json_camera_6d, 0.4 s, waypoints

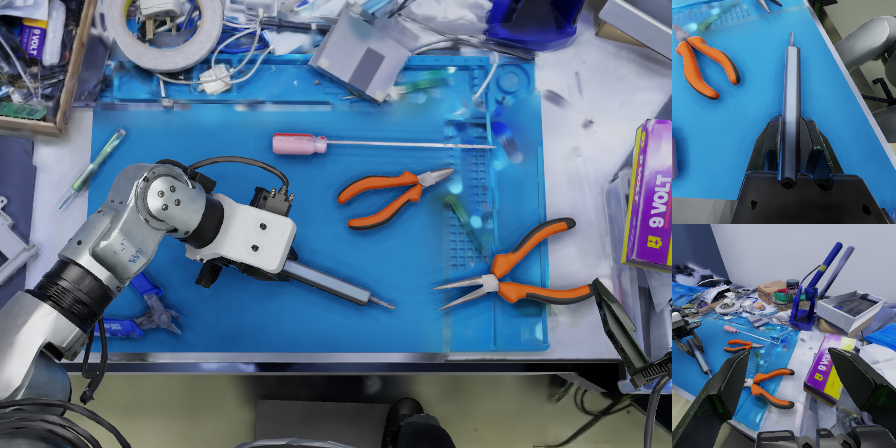R 256 37 685, -41 -82 41, 91 -39 13, 82. L -52 42 842, 64 39 66, -36 91 -20, 17. Camera 847, 2 -19 -98
{"right": {"position": [0.256, 0.037, 0.685], "rotation": [-0.053, -0.422, -0.905, 0.912, -0.390, 0.129], "gripper": 0.082}, "left": {"position": [-0.052, 0.042, 0.842], "rotation": [0.682, 0.113, -0.723, -0.360, 0.912, -0.196], "gripper": 0.017}}

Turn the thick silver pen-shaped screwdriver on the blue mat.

{"right": {"position": [0.256, 0.037, 0.685], "rotation": [-0.053, -0.422, -0.905, 0.912, -0.390, 0.129], "gripper": 0.082}, "left": {"position": [-0.052, 0.038, 0.821], "rotation": [0.682, 0.112, -0.723, -0.359, 0.912, -0.197], "gripper": 0.000}}
